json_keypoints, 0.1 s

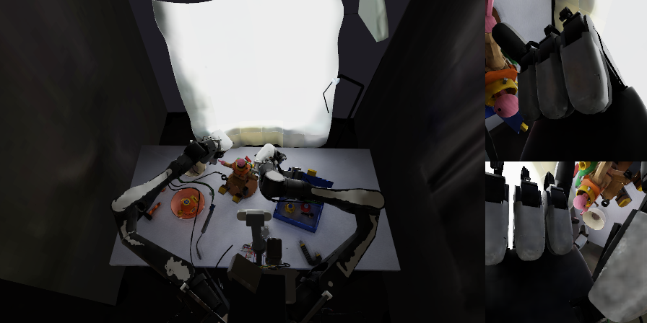R 387 -90 303, -1 -20 -98, -95 -29 7, 64, tips 31 119 77, 34 30 83, 22 77 10, 38 76 -3, 52 74 -17. L 520 163 188, -22 -12 -97, 87 -48 -13, 12, tips 33 -87 71, 34 -48 74, 21 -71 12, 36 -70 -1, 51 -70 -13. Camera -127 9 1200, 53 3 -85, 4 -100 -2
{"right": {"points": [389.1, -65.8, 420.8, 427.3, -77.3, 300.1, 347.2, -101.8, 306.2], "thumb": [30.8, 118.8, 76.8], "index": [34.0, 29.5, 83.0], "middle": [22.3, 77.3, 9.7], "ring": [38.3, 75.7, -3.0], "little": [51.8, 74.1, -17.4]}, "left": {"points": [545.6, 178.4, 304.0, 533.6, 155.7, 185.7, 505.5, 171.3, 190.0], "thumb": [33.3, -87.1, 71.5], "index": [33.6, -48.3, 73.6], "middle": [21.3, -70.9, 11.7], "ring": [35.6, -69.9, -0.6], "little": [51.1, -69.6, -12.6]}}

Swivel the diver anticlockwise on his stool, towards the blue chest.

{"right": {"points": [389.3, -65.6, 420.8, 430.8, -76.1, 299.9, 344.1, -102.6, 306.6], "thumb": [30.9, 118.3, 76.8], "index": [34.1, 30.0, 82.9]}, "left": {"points": [580.5, 164.5, 296.0, 552.3, 133.6, 182.8, 530.5, 143.7, 188.2], "thumb": [33.4, -85.6, 70.9], "index": [33.5, -49.8, 73.0]}}
